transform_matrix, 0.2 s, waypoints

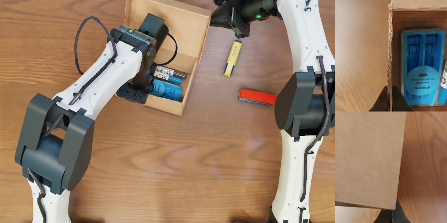R 497 -112 183, 10 75 -65, 98 -17 -5, 0. L 355 66 89, 3 2 -100, 94 -33 2, 4. Camera 22 23 914, 32 -3 -95, -3 -100 3
right matrix: 0.152 0.984 0.097 0.497 0.637 -0.172 0.751 -0.112 0.756 -0.052 -0.653 0.183; gripper: 0.000
left matrix: 0.327 0.945 0.027 0.355 0.945 -0.328 0.017 0.066 0.025 0.020 -0.999 0.089; gripper: 0.004

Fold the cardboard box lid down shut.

right matrix: -0.042 0.999 -0.008 0.475 0.616 0.032 0.787 -0.079 0.786 0.029 -0.617 0.202
left matrix: 0.366 0.930 0.026 0.353 0.931 -0.365 -0.009 0.059 0.001 0.028 -1.000 0.095; gripper: 0.008
